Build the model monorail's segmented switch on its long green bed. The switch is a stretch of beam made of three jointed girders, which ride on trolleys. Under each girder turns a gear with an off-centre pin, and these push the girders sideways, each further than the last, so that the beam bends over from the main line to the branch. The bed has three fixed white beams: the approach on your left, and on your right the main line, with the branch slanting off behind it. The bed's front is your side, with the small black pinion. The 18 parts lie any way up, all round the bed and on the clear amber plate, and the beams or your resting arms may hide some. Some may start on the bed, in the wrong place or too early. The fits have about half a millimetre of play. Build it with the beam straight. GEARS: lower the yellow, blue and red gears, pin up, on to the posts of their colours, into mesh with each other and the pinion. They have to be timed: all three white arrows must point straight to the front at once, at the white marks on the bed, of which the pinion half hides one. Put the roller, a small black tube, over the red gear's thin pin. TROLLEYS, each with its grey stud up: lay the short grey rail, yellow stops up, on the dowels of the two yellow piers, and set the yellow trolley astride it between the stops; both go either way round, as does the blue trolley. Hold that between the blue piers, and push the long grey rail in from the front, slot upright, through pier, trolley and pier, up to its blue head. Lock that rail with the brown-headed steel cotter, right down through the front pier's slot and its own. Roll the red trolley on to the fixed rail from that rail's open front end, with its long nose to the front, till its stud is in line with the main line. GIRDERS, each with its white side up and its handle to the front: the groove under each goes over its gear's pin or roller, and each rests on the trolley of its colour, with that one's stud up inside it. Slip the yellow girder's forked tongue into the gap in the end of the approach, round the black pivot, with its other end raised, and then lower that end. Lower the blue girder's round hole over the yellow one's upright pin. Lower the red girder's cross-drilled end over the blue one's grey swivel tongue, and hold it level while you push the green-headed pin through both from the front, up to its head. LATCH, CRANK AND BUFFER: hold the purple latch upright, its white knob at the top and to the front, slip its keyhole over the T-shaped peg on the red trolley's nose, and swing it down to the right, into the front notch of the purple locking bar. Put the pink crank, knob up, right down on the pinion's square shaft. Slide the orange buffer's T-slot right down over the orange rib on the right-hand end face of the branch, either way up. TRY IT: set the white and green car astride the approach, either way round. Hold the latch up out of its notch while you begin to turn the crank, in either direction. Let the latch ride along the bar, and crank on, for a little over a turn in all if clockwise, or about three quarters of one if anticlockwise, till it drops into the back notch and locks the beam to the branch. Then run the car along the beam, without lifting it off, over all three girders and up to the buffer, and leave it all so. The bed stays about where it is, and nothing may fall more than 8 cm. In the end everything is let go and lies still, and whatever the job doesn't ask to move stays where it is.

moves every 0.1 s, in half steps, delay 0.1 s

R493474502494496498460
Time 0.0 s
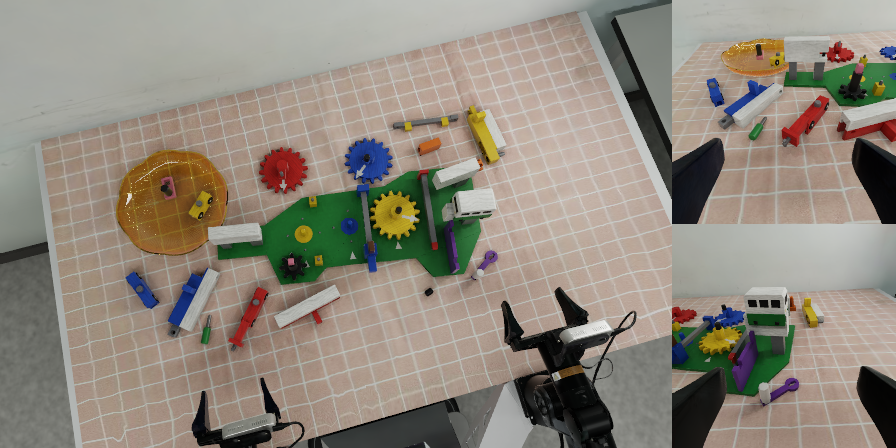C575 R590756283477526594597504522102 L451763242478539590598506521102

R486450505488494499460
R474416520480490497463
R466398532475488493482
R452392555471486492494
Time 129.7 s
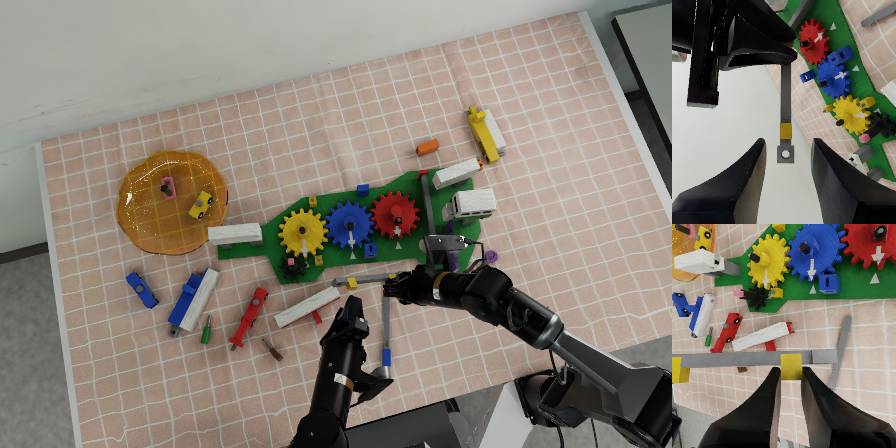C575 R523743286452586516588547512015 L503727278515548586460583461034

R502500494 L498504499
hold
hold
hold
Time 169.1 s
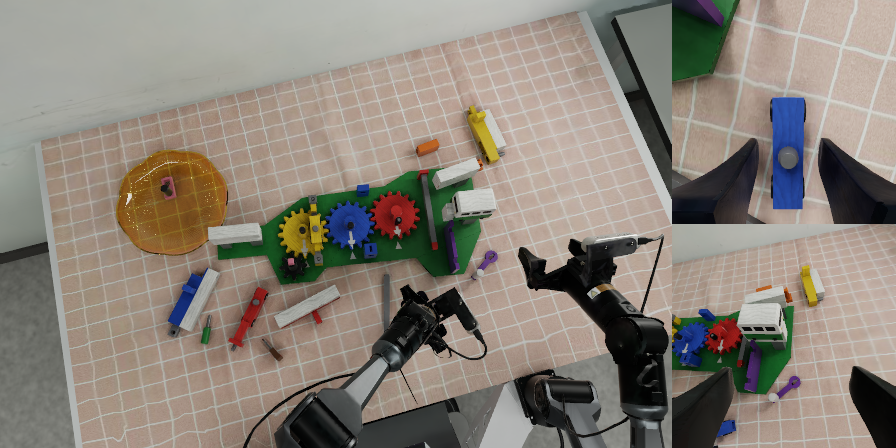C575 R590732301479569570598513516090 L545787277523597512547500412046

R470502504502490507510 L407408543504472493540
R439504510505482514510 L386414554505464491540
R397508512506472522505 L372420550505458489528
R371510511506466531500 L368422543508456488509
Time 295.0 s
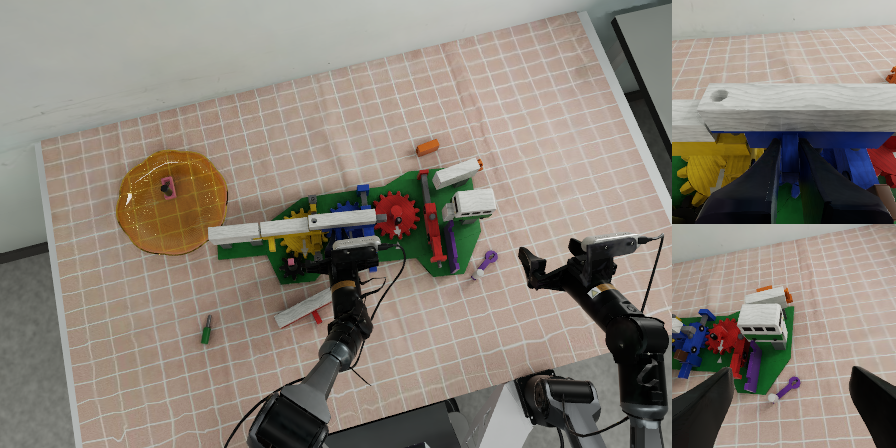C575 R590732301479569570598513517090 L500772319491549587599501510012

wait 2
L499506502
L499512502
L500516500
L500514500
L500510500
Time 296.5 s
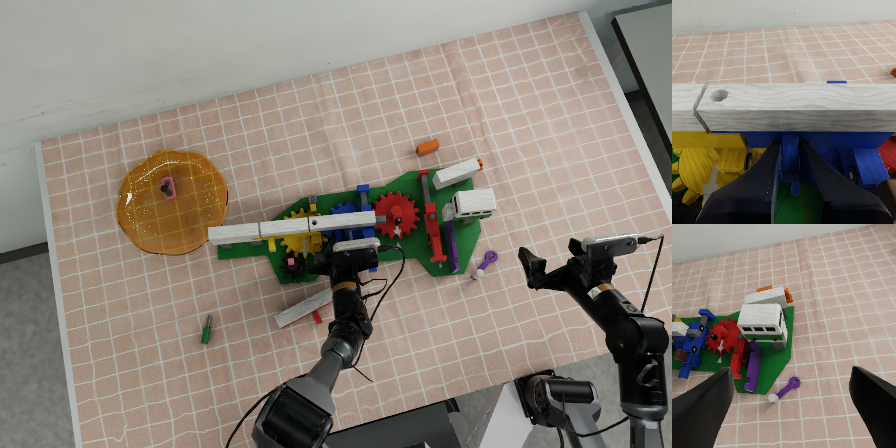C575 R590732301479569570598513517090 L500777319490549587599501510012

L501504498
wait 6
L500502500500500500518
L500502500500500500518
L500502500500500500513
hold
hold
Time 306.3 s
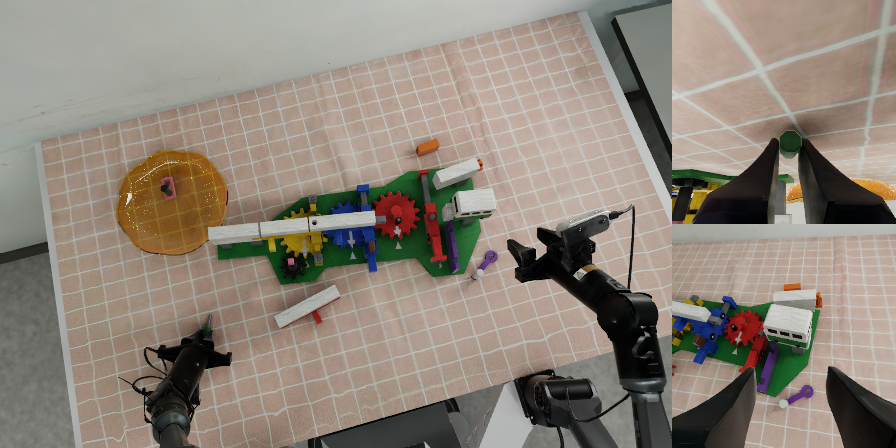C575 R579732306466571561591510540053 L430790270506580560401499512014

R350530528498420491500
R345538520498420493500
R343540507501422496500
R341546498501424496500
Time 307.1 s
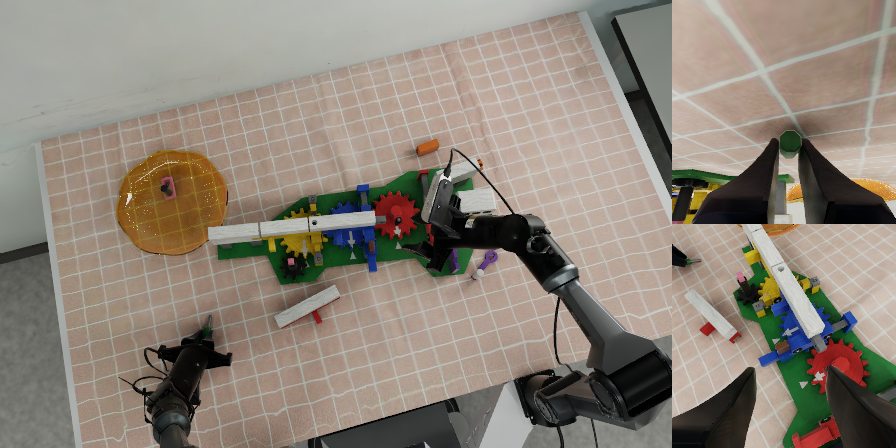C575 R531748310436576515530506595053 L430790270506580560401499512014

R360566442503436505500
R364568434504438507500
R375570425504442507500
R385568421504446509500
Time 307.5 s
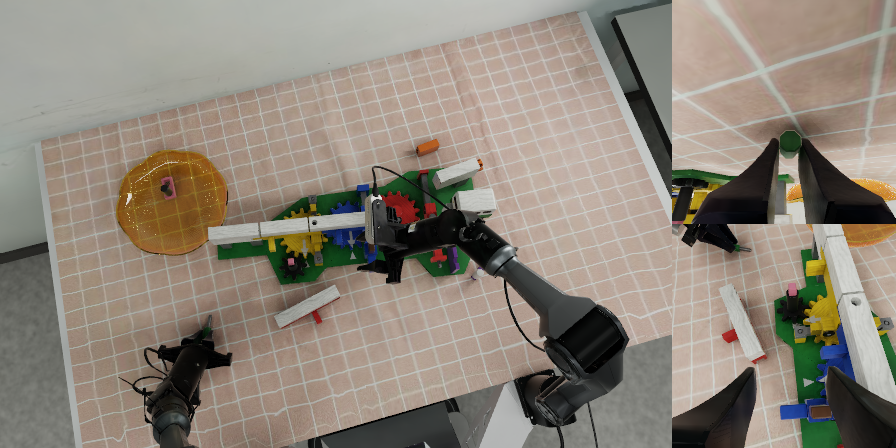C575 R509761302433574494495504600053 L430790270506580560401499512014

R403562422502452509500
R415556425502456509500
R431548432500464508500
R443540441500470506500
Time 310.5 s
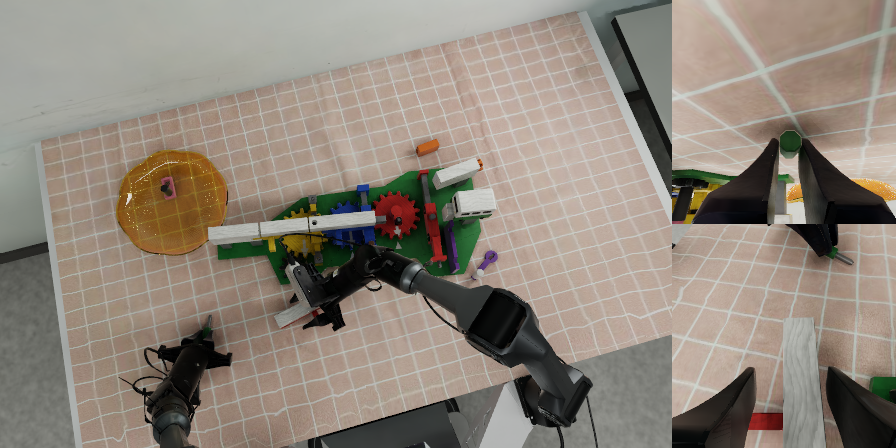C575 R481785277437570466455503589053 L430790270506580560401499512014

R494502509
R496502507
R498500508
R498500508
R498500508
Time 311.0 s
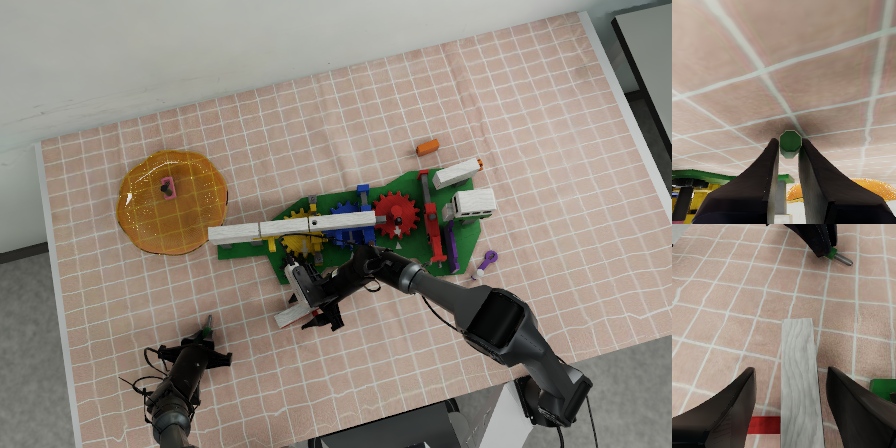C575 R480786277436569466455502589053 L430790270506580560401499512014

R498500506504500499460
R499500504502500501460
R499500502502500501462
R502502501501500498476
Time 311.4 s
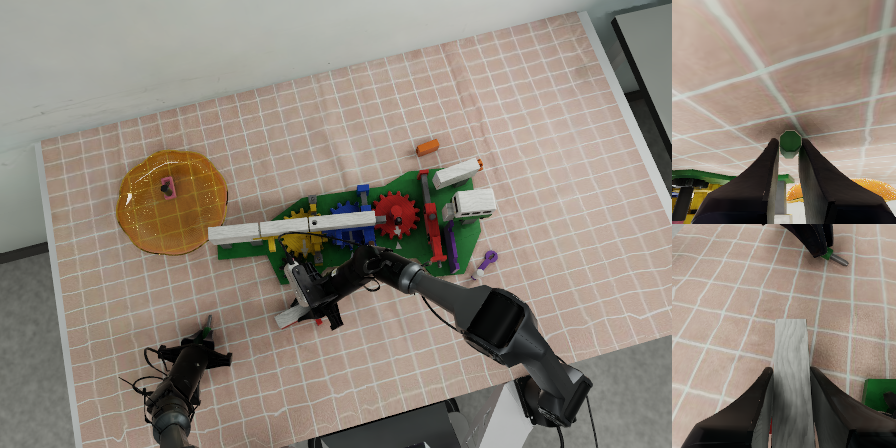C575 R480785278436569468456501590026 L430790270506580560401499512014

R500502500501500498476
R500502500500500500476
R501500502
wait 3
R500474500 L500484500
R500446500 L501470498
R512412516500502500490 L501436502
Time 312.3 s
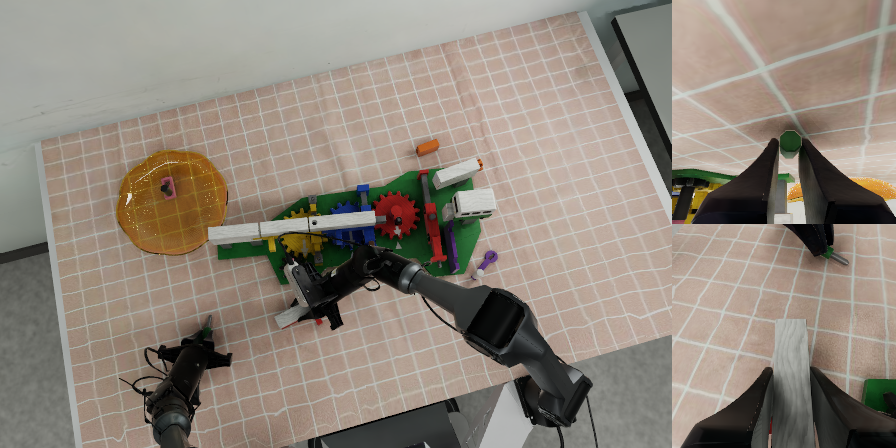C575 R480785278436570468456501590026 L430789270506580560401499513014

R523378531499504502490 L498408506504500499490
R546360552498508501490 L509386505504518509490
R565356567498510499490 L521380498499534518490
R580382588500514500490 L525416499496548532490
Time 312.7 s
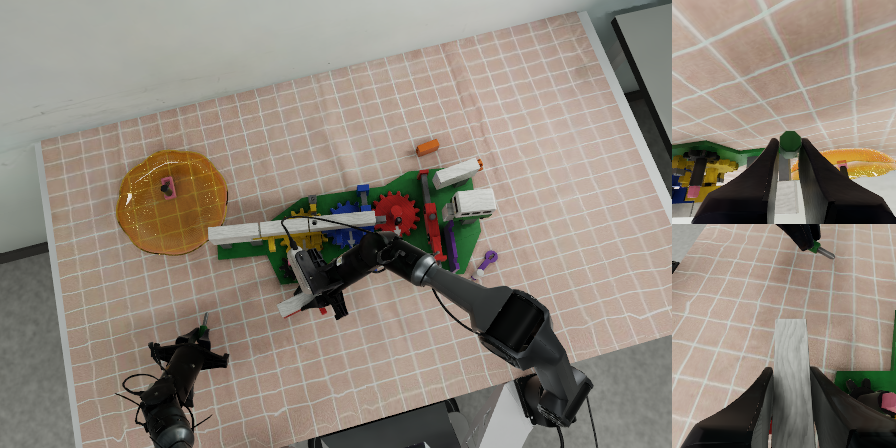C575 R485767286435571471459501591026 L431772270507579561403493521014

R586406602503518503490 L526452503494558538490
R591432614506520508490 L527482509493564540490
R594446621509522511490 L524490517495570542490
R598452620513520512490 L521492520499572543490
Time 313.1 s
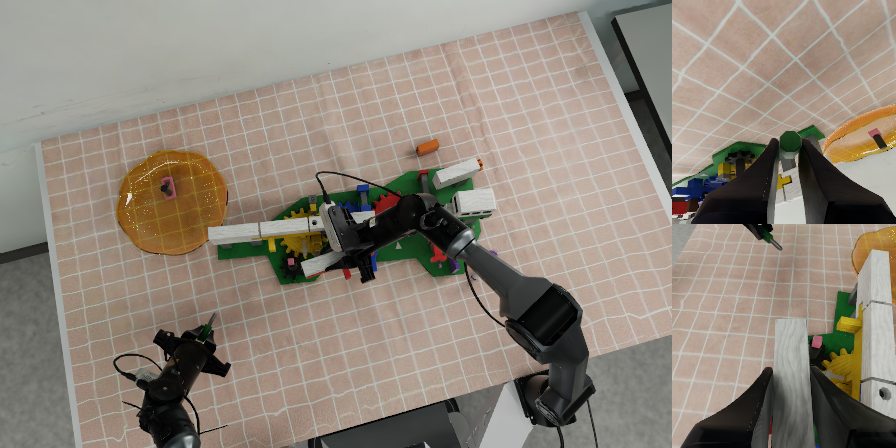C575 R497757303432570479469499595026 L436767270509583555416477549014

R602450615513520514490 L521494522499572543490
R605460595509520511490 L521496522499572543490
R607468579504518509490 L523498523499572543490
R606492545493516502490 L520498524499572543490
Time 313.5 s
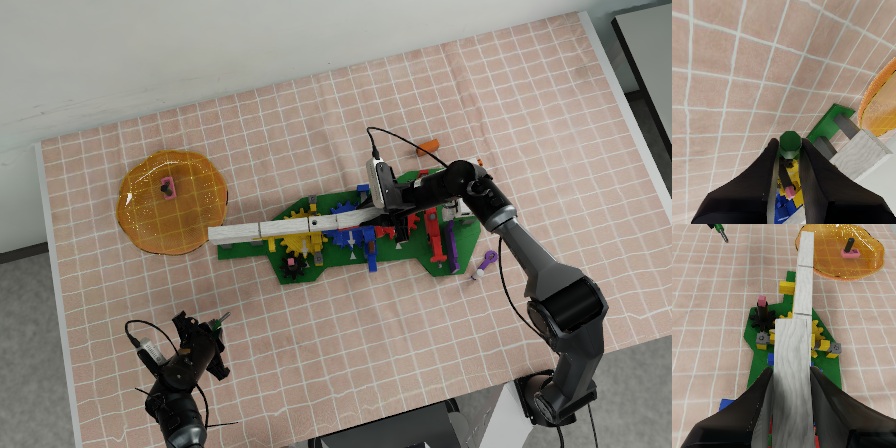C575 R517752325427568495484491598026 L441767272511586549455460580014

R603512518484514498490 L518496526499570543490
R577526498484510498490 L517494528501570542490
R556530492486506498490 L517492529503570542490
R529530491494502500490 L516492531505572543490
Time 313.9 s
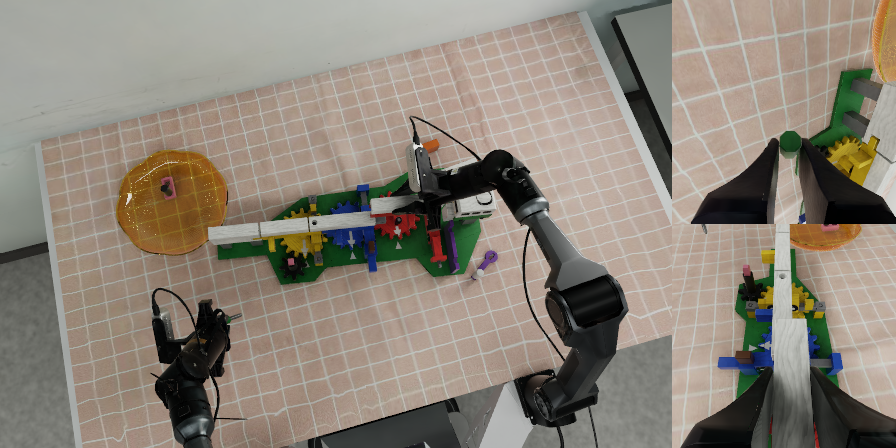C575 R530757328428569495492498600026 L445767274511589544495456590014

R512526493 L518492534505572543490
R508522494 L518490534505572543490
R508518494 L520490534505572543490
R506518491 L522488535505572543490
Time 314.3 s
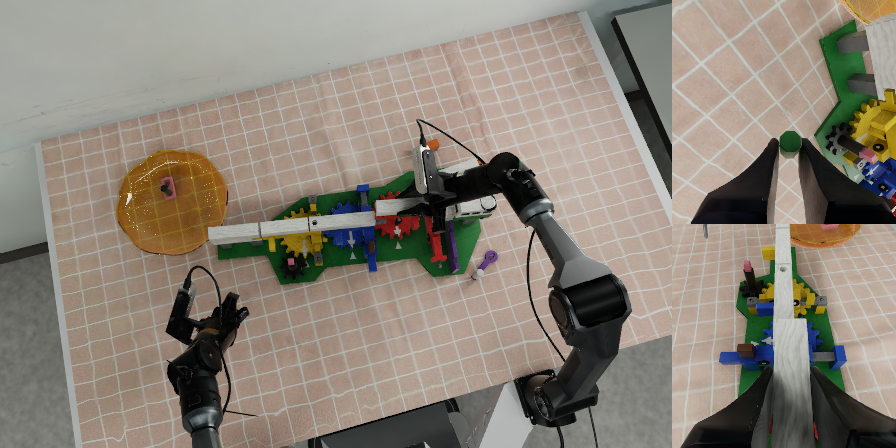C575 R531758327426567495493499600026 L449767277508591541541459581014

R506518491 L522488535507572543490
R506518491 L524486535507570543490
R506518491 L525486538507570541490
R506516493 L527484538507572541490
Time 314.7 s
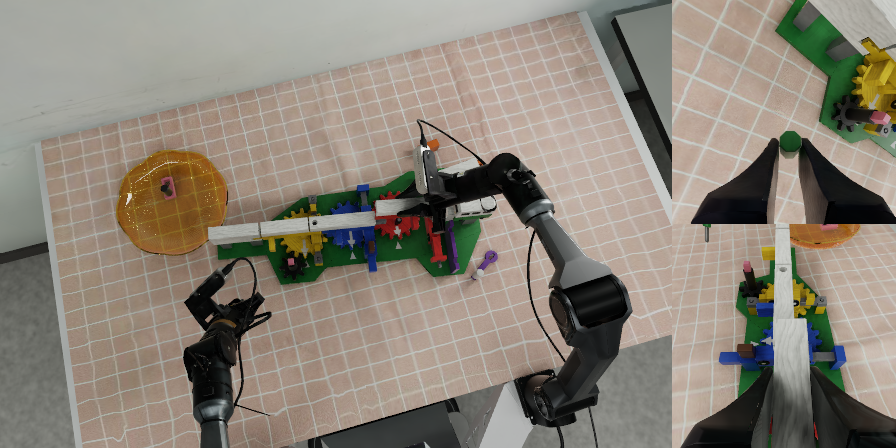C575 R531758327426567496493499600026 L453767280505592540578472556014

R505516495 L529484539509572542490
R505514495 L531482539509572542490
R505514495 L533482540509572542490
R505514495 L535480540509570542490
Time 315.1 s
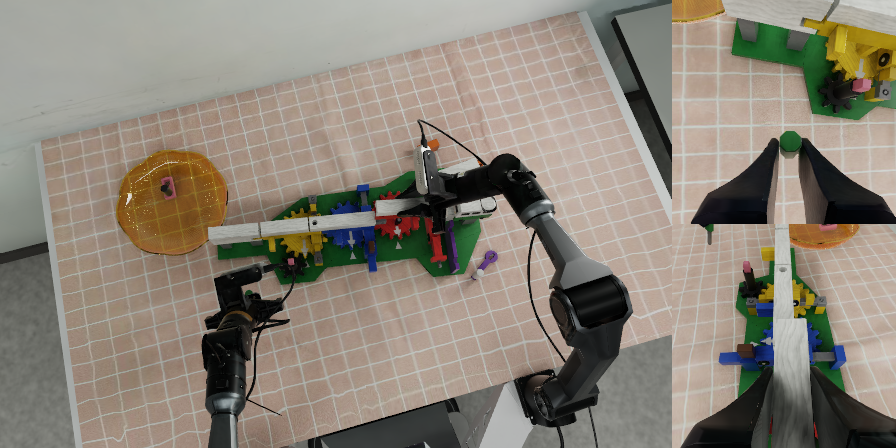C575 R532758327426567496494499600026 L458765284501591541599493512014

R505514495 L537480539511570542490
R505514495 L540478538511570542490
R505514495 L541478538511572542490
R505514495 L545476539511572542490
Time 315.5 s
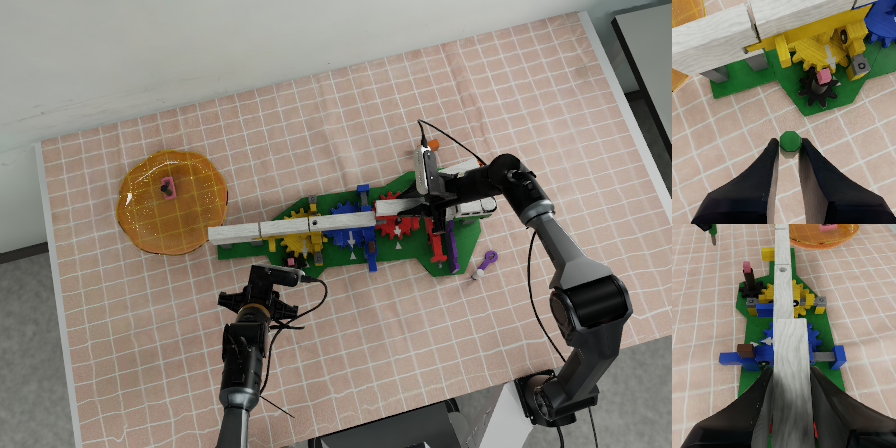C575 R532758327426567496494499600026 L464763288498589545595516472014

R505514495 L547476540511570542490
R505514495 L550474538514570541490
R505514495 L552474537514570541490
R505514495 L555474536514570541490
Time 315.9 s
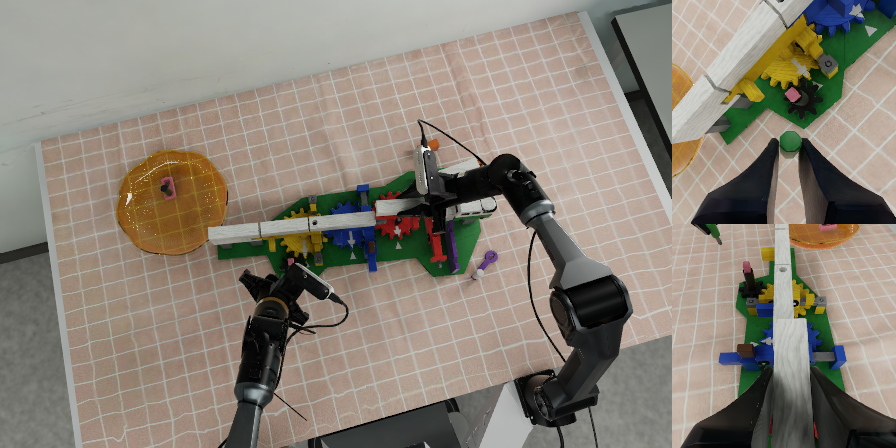C575 R532758327426567496494499600026 L471760293497587550569538438014

R505514495 L557474534515570543490
R505514495 L560472533515568543490
R505514495 L562472531518568542490
R505514495 L564470530518568542490
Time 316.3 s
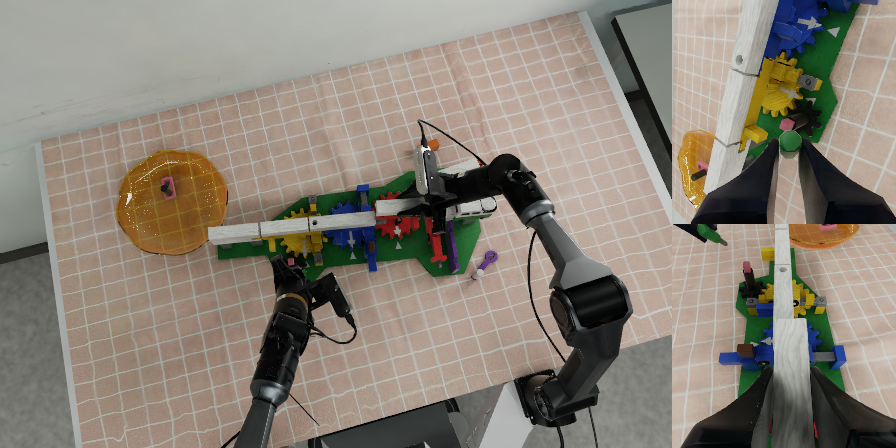C575 R532758327426567496494499600026 L479758296497583555534552422014

R505514495 L567470527518568542490
R505514495 L570468525519568545490
R505514495 L572468524519568545490
R505514495 L575468520520566543490
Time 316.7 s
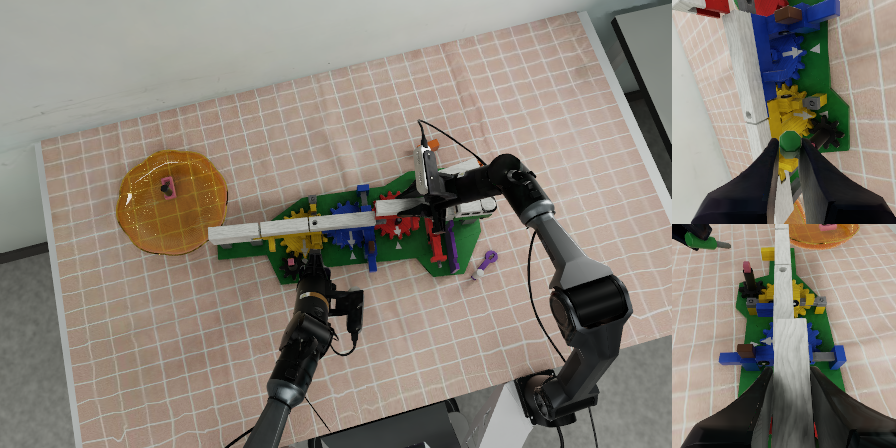C575 R532758327426567496494499600026 L489754299500579562488561422014

R505514495 L578468519521566543490
R505514495 L579466515521566543490
R503514495 L582464512523566544490
R505514495 L582466510525566544490
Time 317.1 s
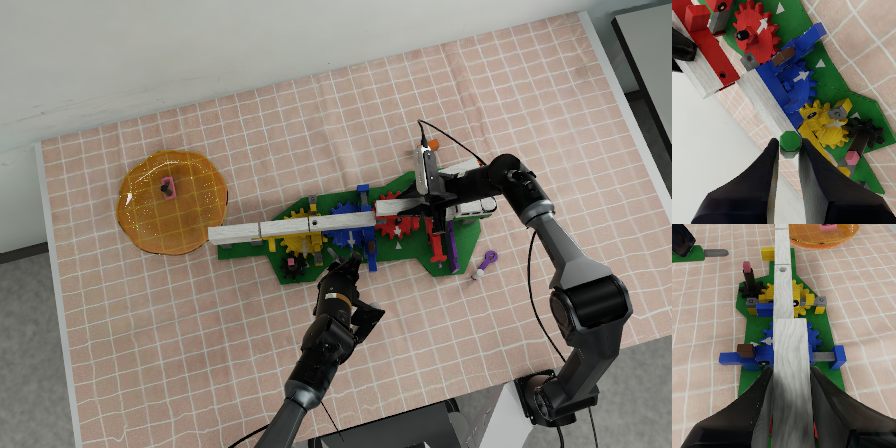C575 R532758327426567496494499600026 L501750300506573568446559441014

R505514495 L585468508525564544490
R503514495 L584492519527558545490
R505514495 L581516528528554543490
R505514495 L570552533523540531490
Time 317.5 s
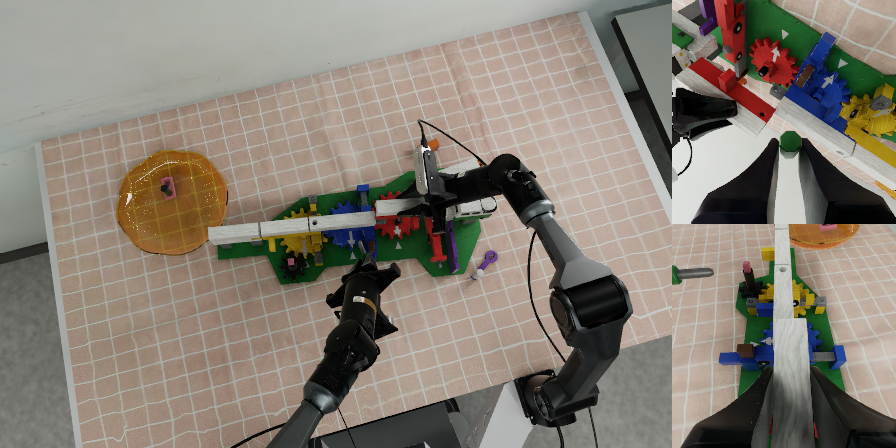C575 R532758327426567496494499600026 L515748302513566574413544476014

R505514495 L557576534516528519490
R505514495 L539584525505516505490
R503514495 L526584517498510499490
R505514495 L518564509495506497490
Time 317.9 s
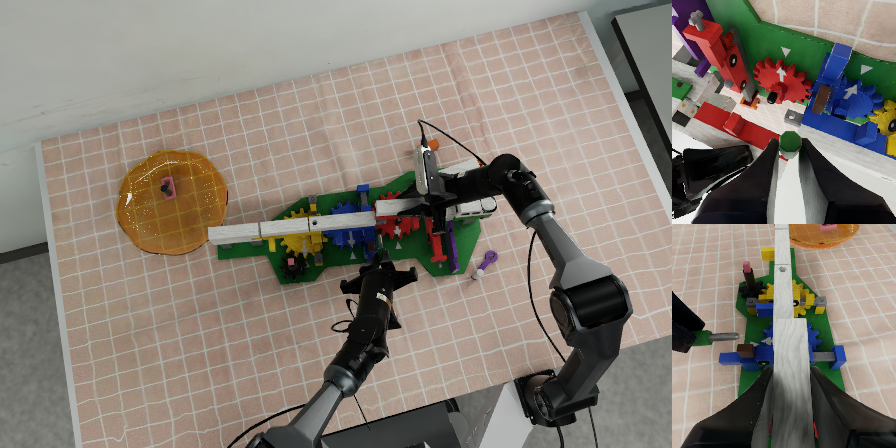C575 R532758327426567496494499600026 L522760306517564575407536490014

R505514495 L512550508495502495490
R505514495 L507530506
R505514495 L503514505
R505514495 L501506504
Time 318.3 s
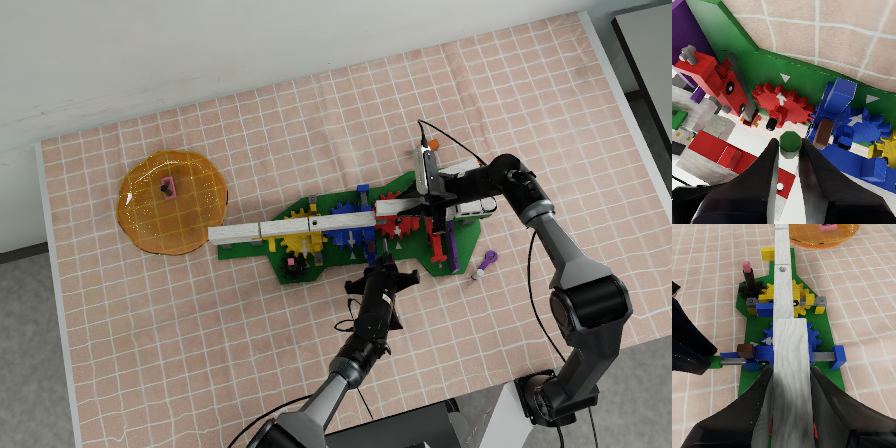C575 R532758327426567496494499600026 L524767306520565573407537492014

R503514495 L499502504
R505514495 L499504504
R505514495 L499504504
R505514495 L499504504
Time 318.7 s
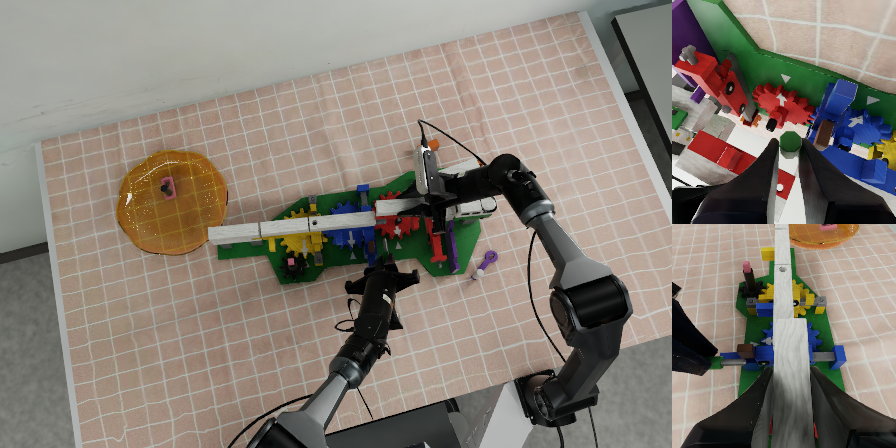C575 R532758327426567496494499600026 L524768307520565574408538492014

R505514495
R505514495
R505514495
R503514495
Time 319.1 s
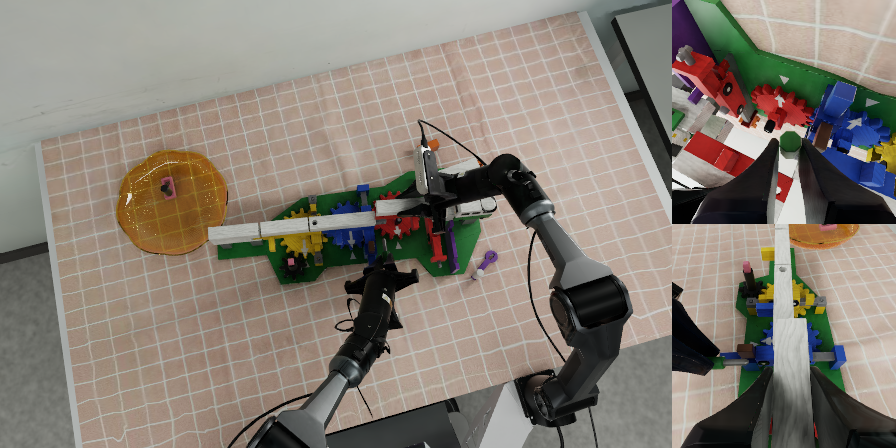C575 R532758327426567496494499600026 L524768307520565573408538491014

R504506493497496495490
R503498490496496493490
R502506492496496493490
R502512492497496495490
R500518492497496497490
R501524490497496497490
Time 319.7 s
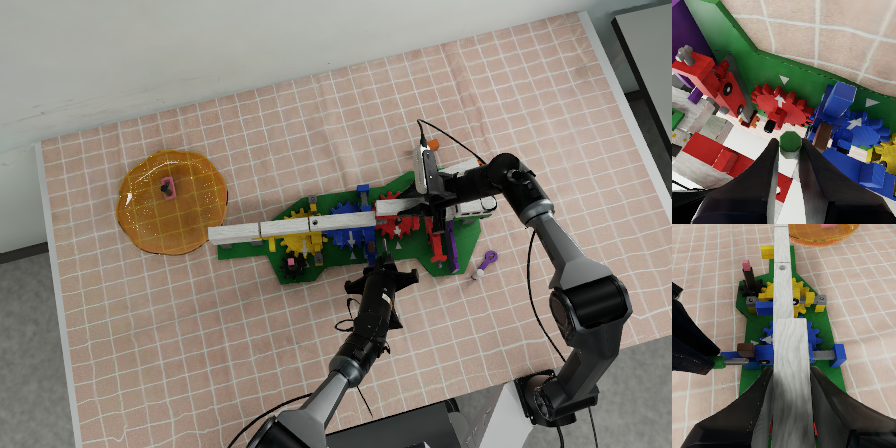C575 R532758327427568496494499600026 L524768307520565573408538491014

R502528492497496497490
R502530492497496497490
R502530492497496495490
R502530492495498495490
